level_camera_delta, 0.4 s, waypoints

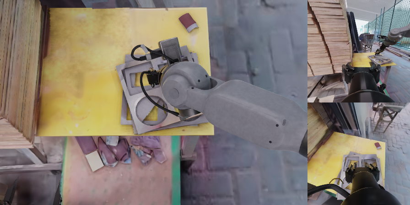R 11 1017 471, -18 85 50, 95 2 32, 35. L -247 895 153, 9 28 95, 99 2 -10, 88. Camera 1069, 0 94 35, 100 0 0

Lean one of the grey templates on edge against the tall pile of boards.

R498507507500500499499
